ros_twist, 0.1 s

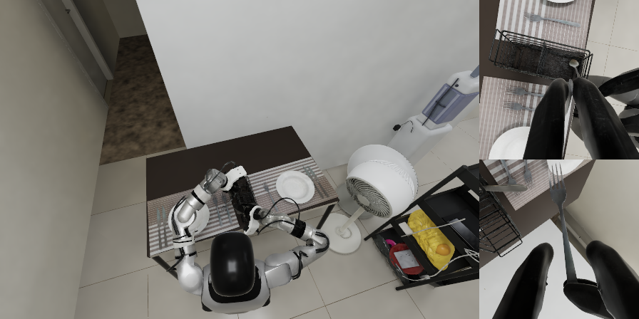R 273 -37 242, 62 63 -47, -25 73 64, 28. L 331 -41 280, 16 -49 -85, -93 -38 4, 2. Camera -123 -26 1061, 62 -4 -79, -9 -100 -3

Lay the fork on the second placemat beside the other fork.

right_twist: {linear: {x: 0.001, y: 0.014, z: -0.002}, angular: {x: -0.08, y: -0.08, z: 0.09}}
right_gripper: {position: 0.029}
left_twist: {linear: {x: 0.000, y: 0.000, z: 0.000}, angular: {x: 0.00, y: 0.00, z: 0.00}}
left_gripper: {position: 0.000}
